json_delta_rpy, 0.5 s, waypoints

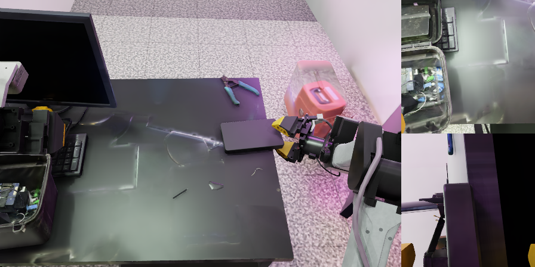R 519 -234 6, 52 83 -19, -9 -17 -98, 79. L 279 272 323, 49 0 -87, 0 -100 0, 93. Camera 2 -11 696, 60 0 -80, 0 -100 0

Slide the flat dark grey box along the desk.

{"right": {"position": {"x": 2.1, "y": -3.9, "z": 18.9}, "rotation": {"roll": -1.6, "pitch": -3.8, "yaw": 0.4}, "grip": 0.85}, "left": {"position": {"x": -0.2, "y": 0.0, "z": -0.1}, "rotation": {"roll": 0.0, "pitch": 0.0, "yaw": 0.1}}}
